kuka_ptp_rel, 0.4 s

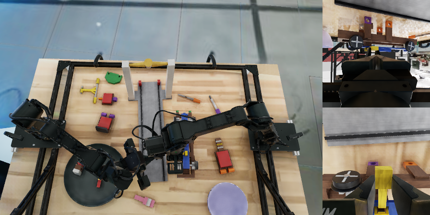R joints 13 120 102 -72 1 10, -88 -68 101, 0 -1 -100, 100 1 0, 17. L joints -24 107 56 12 -48 -31, -117 18 118, 37 -82 -44, 91 41 -2, 0. Camera -307 -1 1037, 40 -1 -92, 1 -100 2

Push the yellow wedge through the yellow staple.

R: PTP_REL {A1 0.14, A2 -1.28, A3 -2.22, A4 0.97, A5 0.00, A6 0.15}
R: GRIP(0.0)
